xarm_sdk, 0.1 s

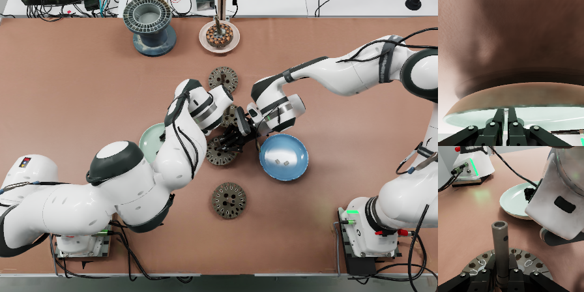R 265 19 57, -27 82 -51, 96 23 -15, 18. L 315 254 23, -24 74 -62, -95 -31 0, 8. Camera -93 25 1043, 34 0 -94, 0 -100 0
right.set_servo_cartesian([264.9, 18.9, 56.9, -163.2, -58.0, 88.8])
right.set_gripper_position(170)
left.set_servo_cartesian([315.0, 253.5, 23.2, 179.8, 51.4, -72.1])
left.set_gripper_position(76)

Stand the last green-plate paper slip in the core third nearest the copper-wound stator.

right.set_servo_cartesian([264.7, 19.1, 54.0, -163.1, -57.7, 88.5])
right.set_gripper_position(0)
left.set_servo_cartesian([311.8, 250.6, 60.4, 179.9, 48.2, -70.8])
left.set_gripper_position(1)
